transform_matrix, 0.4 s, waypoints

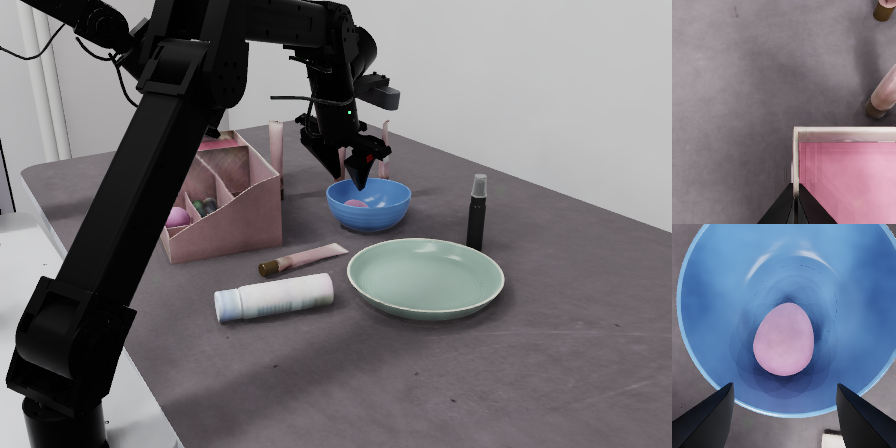R 473 -55 91, 30 16 -94, 17 -98 -12, 50. L 383 223 111, 63 -13 -77, -21 -98 0, 2. Camera -55 -793 415, 52 75 -40, 82 -57 0
right matrix: 0.939 0.166 0.302 0.473 0.121 -0.979 0.162 -0.055 0.323 -0.116 -0.939 0.091; gripper: 0.050
left matrix: 0.751 -0.209 0.626 0.383 -0.160 -0.978 -0.134 0.223 0.640 0.000 -0.768 0.111; gripper: 0.002

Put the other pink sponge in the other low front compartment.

right matrix: 0.864 0.453 0.220 0.495 0.374 -0.870 0.321 -0.045 0.337 -0.195 -0.921 0.034
left matrix: 0.751 -0.209 0.626 0.383 -0.161 -0.978 -0.134 0.223 0.640 0.000 -0.768 0.111; gripper: 0.000
